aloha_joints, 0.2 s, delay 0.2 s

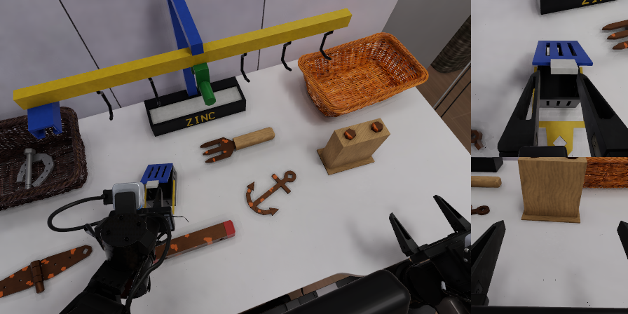R joints -1 0 0 2 1 0, 127 -330 110, 100 0 -7, 0 -100 1, 97. L joints -40 93 -30 -39 21 -9, 337 139 105, 86 -25 -46, -27 -96 1, 32. Camera 89 50 655, 43 -16 -89, -34 -94 0
[-0.699, 1.619, -0.523, -0.673, 0.373, -0.161, 0.33, -0.013, -0.004, -0.004, 0.032, 0.019, -0.004, 1.00]

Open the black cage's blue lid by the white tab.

[-0.662, 1.687, -0.662, -0.612, 0.341, -0.138, 0.32, -0.013, -0.004, -0.004, 0.032, 0.019, -0.004, 1.00]
